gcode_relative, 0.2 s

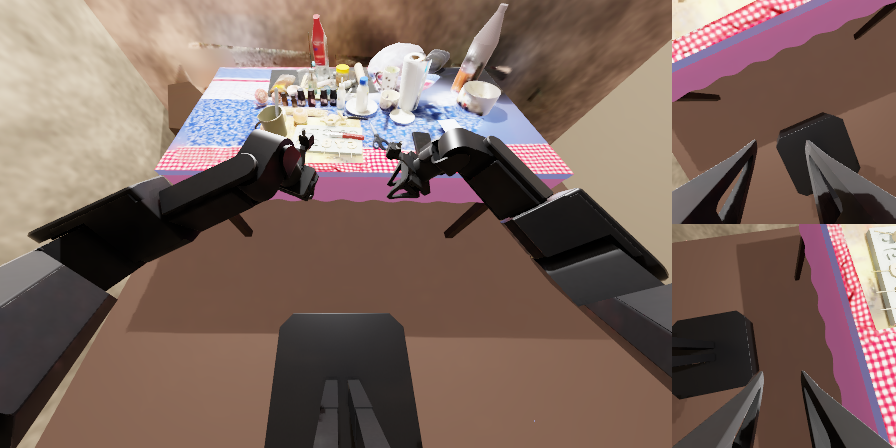R 557 -126 147, 9 54 -84, 99 -17 0, 42. L 535 116 166, 28 -13 -95, -42 -91 0, 54. Base. Camera 217 28 546, 50 0 -87, 0 -100 0

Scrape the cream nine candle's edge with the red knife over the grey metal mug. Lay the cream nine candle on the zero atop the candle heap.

T1 G91 G1 X0.0 Y0.0 Z0.0 A0.0 B0.0 C0.0 S41.9
T2 G91 G1 X0.0 Y0.0 Z0.0 A0.0 B0.0 C0.0 S54.3
M100 (base) 9.9 1.6 0.0
